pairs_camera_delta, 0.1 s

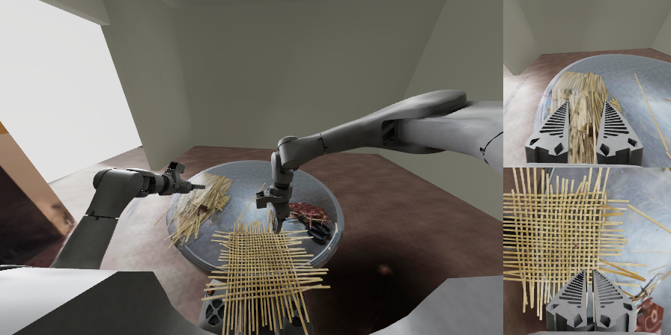R 107 279 640, -1 89 45, -10 -45 89, 14. L -297 99 770, 17 16 97, 98 11 -19, 80. Base. Camera 592, 1 -89 -46

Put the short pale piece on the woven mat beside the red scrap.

R: position x=+20 y=-3 z=+13 rotation rx=+0.2 ry=+1.1 rz=+0.4 grip=-1 | L: position x=+0 y=+0 z=+0 rotation rx=+0.0 ry=-0.1 rz=+0.0 grip=+1 | base forward=+0 left=+0 turn_left=+0.0
